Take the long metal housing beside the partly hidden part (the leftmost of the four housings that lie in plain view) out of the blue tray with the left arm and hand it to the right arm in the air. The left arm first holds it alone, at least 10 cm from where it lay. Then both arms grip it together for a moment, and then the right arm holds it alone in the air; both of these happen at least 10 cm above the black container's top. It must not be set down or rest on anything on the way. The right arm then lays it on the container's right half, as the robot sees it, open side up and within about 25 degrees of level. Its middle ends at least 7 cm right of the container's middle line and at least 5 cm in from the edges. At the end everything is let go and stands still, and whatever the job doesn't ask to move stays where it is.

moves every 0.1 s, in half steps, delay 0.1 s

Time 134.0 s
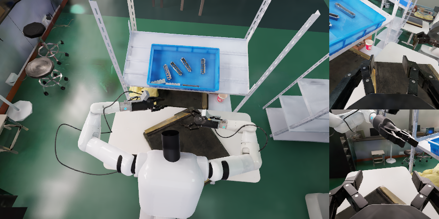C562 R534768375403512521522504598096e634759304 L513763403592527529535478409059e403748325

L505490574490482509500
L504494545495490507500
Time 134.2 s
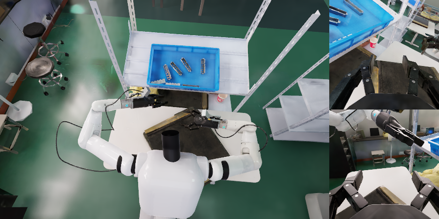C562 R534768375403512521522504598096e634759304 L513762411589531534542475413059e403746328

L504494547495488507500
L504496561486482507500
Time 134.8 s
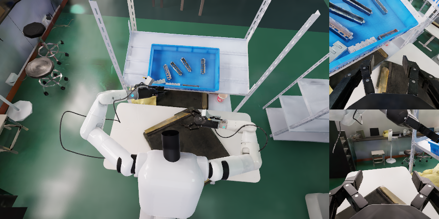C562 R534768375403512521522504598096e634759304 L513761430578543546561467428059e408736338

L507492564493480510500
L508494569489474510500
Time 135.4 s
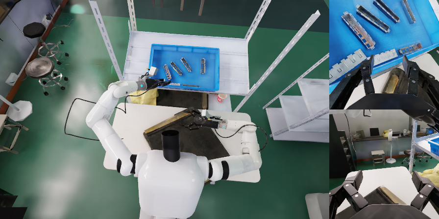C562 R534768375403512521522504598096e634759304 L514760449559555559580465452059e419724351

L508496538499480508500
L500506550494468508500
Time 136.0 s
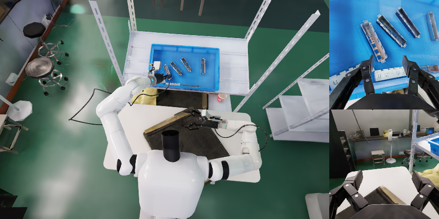C562 R534768375403512521522504598096e634759304 L515761461538561569592469477059e434716360

L506502522502480505500
L499504523502478505500
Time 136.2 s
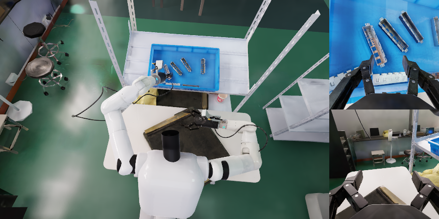C562 R534768375403512521522504598096e634759304 L515761463532562572594469484059e440714362

L507502518501482507500
L504500515500486504500
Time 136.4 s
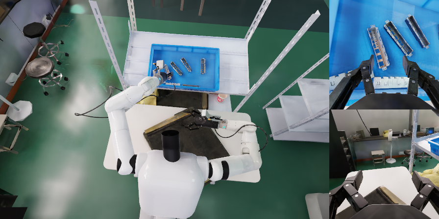C562 R534768375403512521522504598096e634759304 L516761465527562574595471489059e444713363

L503502512503486503500
L498504514503482503500
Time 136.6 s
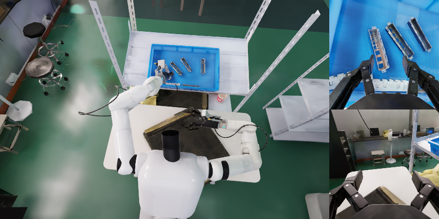C562 R534768375403512521522504598096e634759304 L516762466523562575596472494059e449712364

L503504512502482505500e555490508
L503504512503482503500
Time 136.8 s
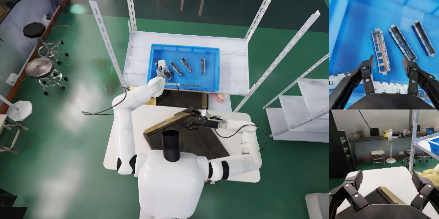C562 R534768375403512521522504598096e634759304 L515762468517562577596473501059e453712365

L503500508503490503500
hold
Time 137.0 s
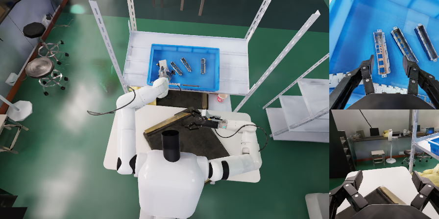C562 R534768375403512521522504598096e634759304 L516763469512561578596474506059e458711366

hold
hold
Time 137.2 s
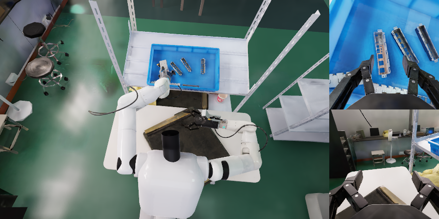C562 R534768375403512521522504598096e634759304 L516763469511561579596474507059e459711366

hold
L501520509504500502500
L501544518505500504500
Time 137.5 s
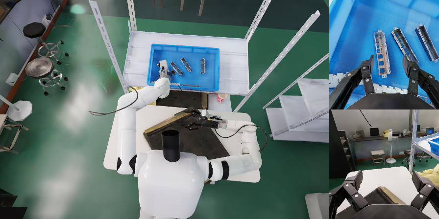C562 R534768375403512521522504598096e634759304 L516763470511560579596474507059e459712366

L502558516
L503548514501502503500
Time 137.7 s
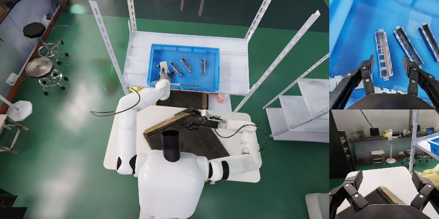C562 R534768375403512521522504598096e634759304 L516768471510559580597476506059e460715366

L502540512e504552502
L501538509e506554501
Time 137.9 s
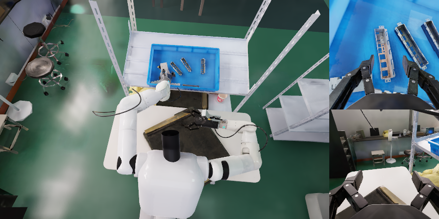C562 R534768375403512521522504598096e634759304 L516773473510559580597477505059e460720366

L502528505
L503518503
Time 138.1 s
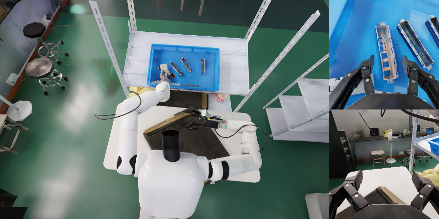C562 R534768375403512521522504598096e634759304 L516776474509559580597477505059e461723366

L504508502503500499460
L503504499500500500460
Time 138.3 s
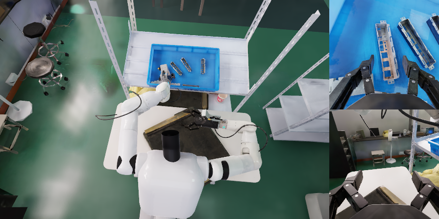C562 R534768375403512521522504598096e634759304 L516777474510559580597477505053e461725366

L501504498499500502460
L498504499500500500466
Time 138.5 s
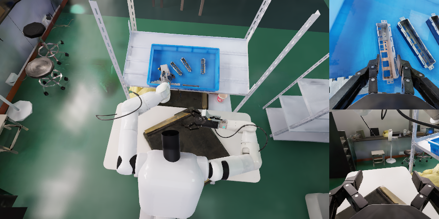C562 R534768375403512521522504598096e634759304 L516777474509559581597477505035e461725366

L501504498500500500466
L498504499498500499466
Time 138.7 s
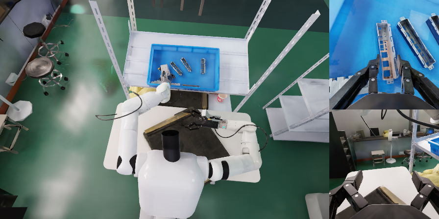C562 R534768375403512521522504598096e634759304 L516777474510558581597477505035e461725366

L499494497
L498486495
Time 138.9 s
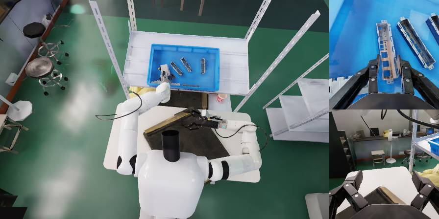C562 R534768375403512521522504598096e634759304 L516777474510559580597477505035e461724366

L498460488e502488501
L501440483e502474501
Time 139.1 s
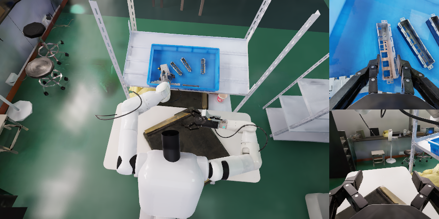C562 R534768375403512521522504598096e634759304 L515774473509559580597478506035e461723367

L505426478500500496490
L507426473496502494490
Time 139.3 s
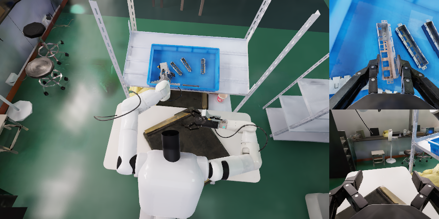C562 R534768375403512521522504598096e634759304 L516766471510559580597476506035e461719366

L503456484
L497486497
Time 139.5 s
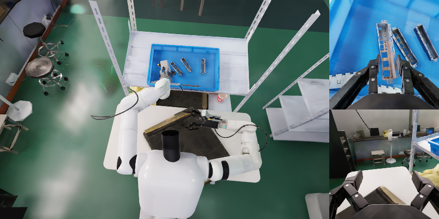C562 R534768375403512521522504598096e634759304 L517760469512560579597475505035e461715366

L496506498
hold
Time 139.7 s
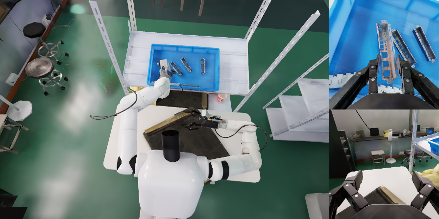C562 R534768375403512521522504598096e634759304 L516760469511560579597475505035e461715366

hold
R507504503502498494464 L504490480497510503490
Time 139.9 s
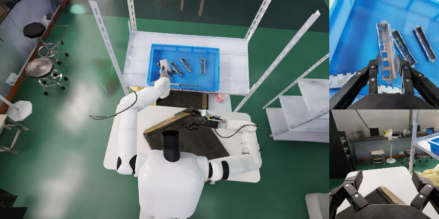C562 R534768375403512521522504598096e634759305 L516761469511560579597475505035e460714366

R515506506506496487464 L511478464494522504490
R520506509507494483474 L516464448494530504490
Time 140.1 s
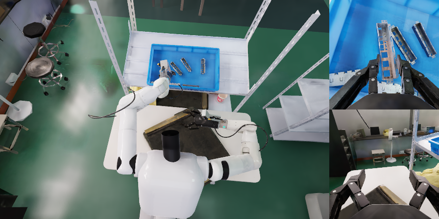C562 R535769375403516520520501598068e634757306 L518759465516562576597477498035e457713366

R522504509506494485492 L515468439494534504490e428450480
R514502508504498491500e512466512 L508480460496522500490e447454482
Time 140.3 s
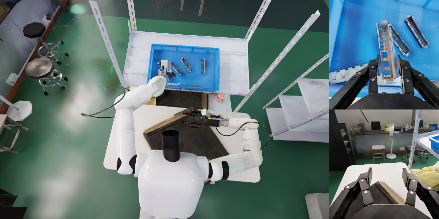C562 R537769376404520518519499598061e634755308 L519757460522564574597479489035e453710365

R512502507506498492500e515462506 L505486459497522503490
R518502508506496487500 L513492438495532507490
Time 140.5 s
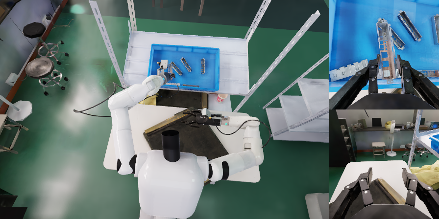C562 R538770376404523517517497598061e635752310 L520755456528565570596479481035e447706363

R514496508504498491500 L510488456496522500490
R513500506506498492500 L506492457496520500490e460482483
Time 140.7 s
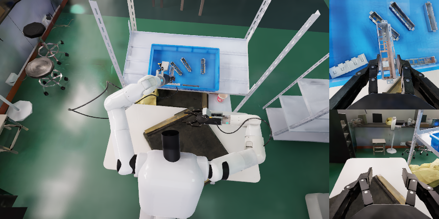C562 R540770377405526517516494599061e636749312 L521755449535567565594481470035e442705361

R517508505506496487500 L511496439496530505490e453482478
R513504506504498491500e509468510 L508494456497522501490
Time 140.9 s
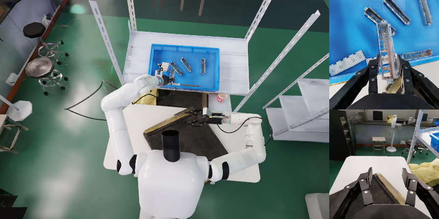C562 R542771377406530516514492599061e637747313 L522755443540569560590483460035e439703360

R510500507504496491500e509466508 L506502455497522501490
R518504508505496489500 L511504439497530503490
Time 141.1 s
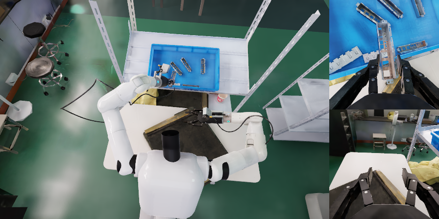C562 R543772377407533515513491599061e637744314 L523754439544570557587483453035e435703358

R516498509506498492500 L508506451496522500490
R511504505504498491500 L507508453497522501490
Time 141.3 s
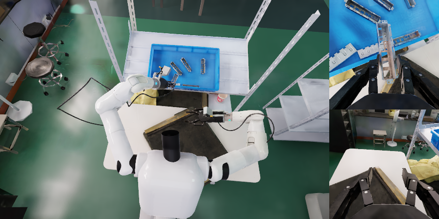C562 R544772378407535515512489599061e637742315 L524755434548571552583483447035e433704357

R515508504505496489500 L509514439498530504490e468504484
R513504506504496491500e505468509 L507510449497522501490e472498484
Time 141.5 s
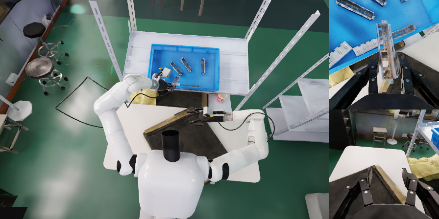C562 R545772379409538515510487599061e637741316 L525756429551572547578484439035e431704356

R511504505504496491500e505464509 L505512452500522500490
R517498512507498490500 L508518440501530503490
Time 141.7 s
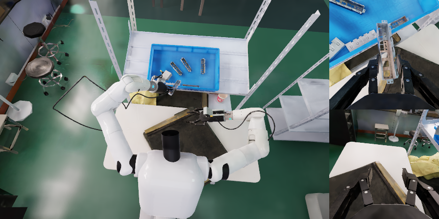C562 R546774379410541513508486599061e637738317 L525758424555572542572485433035e428705355

R513498510506498492500 L506520450497522501490
R513506506504496491500 L506524455499522502490
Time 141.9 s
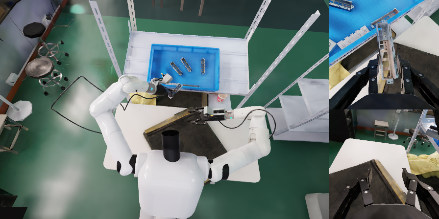C562 R548774380411544513507483598061e637735319 L526760417558573536564485425035e426707354

R515510506505496489500 L508534447501530503490
R510506507504496491500e501468509 L506530455499524502490
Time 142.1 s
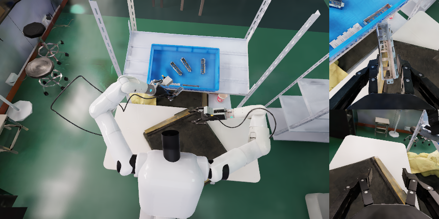C562 R550775380413547513505482598061e637734320 L527764412561573530555488418035e425709354

R508508506504496491500e500464511 L508534462502522501490e485514494
R513504514505496489500 L510542456504528502490e485520494
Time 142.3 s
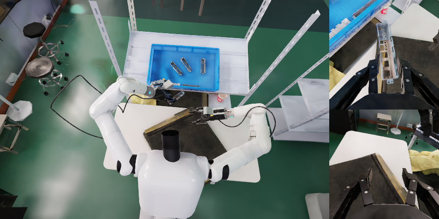C562 R550776380414550511502481598061e637732321 L527766409562574527550488414035e424711354

R510502513504498491500 L506542461499522502490
R507508509502496490500 L507542464501522503490
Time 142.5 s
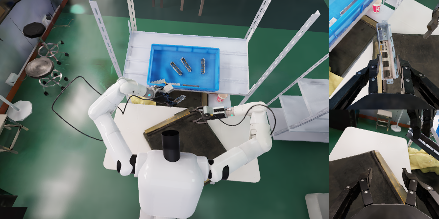C562 R552776382416552512501480598061e636729322 L528770405564574521542490410035e423713353

R509516508503494488500 L508550460506528502490
R507514509504494491500e493472517 L508548462502524501490
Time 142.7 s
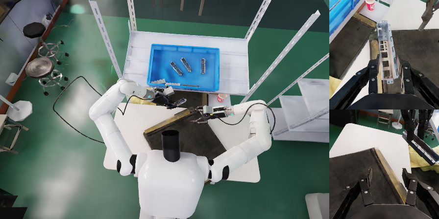C562 R553778382417555511499479598061e636728324 L529775401565574517533492406035e423716354

R502516510502494490500e490472518 L507546464502522501490
R502514516502496490500 L509548465504524502490
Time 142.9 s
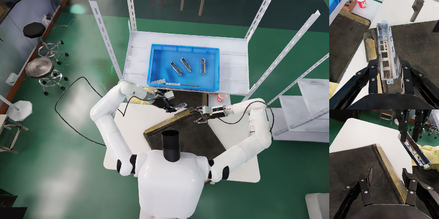C562 R554781383420559509495479598061e634725326 L529781397566574511523494403035e423720354

R500512515504494491500 L510548463504522502490
R501510507502496494500 L508528477502512501490e500504500
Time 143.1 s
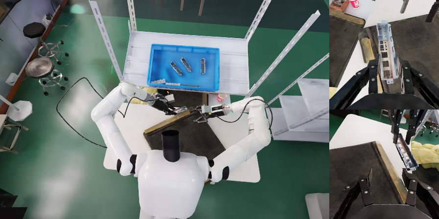C562 R554782385422561508493477597061e633724328 L530786393566575506515495401035e424722354

R499512506500496496500 L505520483502512501490e502498501
R499516506501496494500e490480513 L504520486502512501490
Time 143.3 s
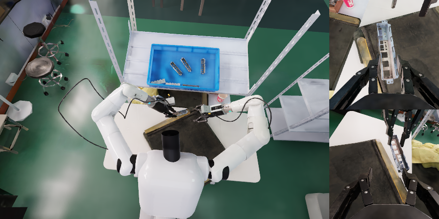C562 R554783385422562508491477597061e632723330 L530788391566575504510497401035e424723354

R497516507501496494500e491478511 L505524483500510500490
R496506509 L505522483500510500490
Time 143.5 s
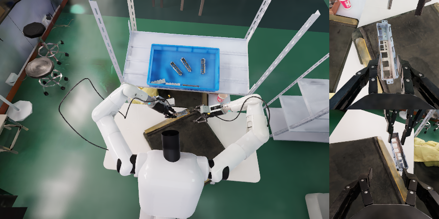C562 R554785386424564506489478597061e631721331 L531791390566575502507497400035e424724354

R496504509501500498500 L504516486502508501490
R498506506499498497500 L503514488502506501490
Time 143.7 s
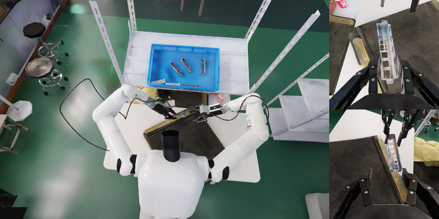C562 R554786386424565506489477597061e631721332 L531792389566575501505497400035e424725355

R498508506 L503514488502506501490
R497508503500498496500e493482506 L502514490500506500490
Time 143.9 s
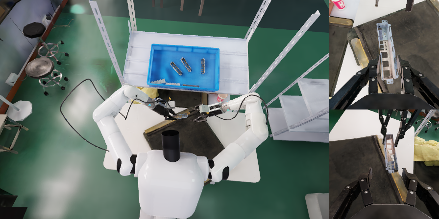C562 R554786387424565506488478597061e630720333 L531793388566575500502498400035e424726355

R499508502e496480505 L504512491500506500490
R498500506 L503510493500504500490e502494501
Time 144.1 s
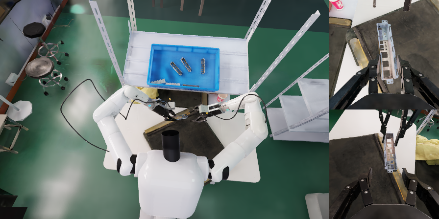C562 R554788387425567505487479597061e629719333 L531795387566575499500498400035e424726355

R498498506 L502504494e500490500
hold
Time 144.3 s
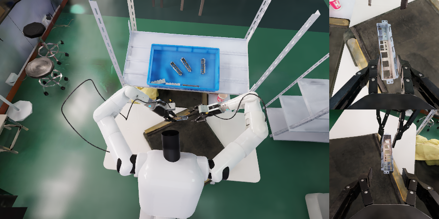C562 R553788387426567505487478597061e629718333 L531796386566576498499498400035e424726355

hold
hold
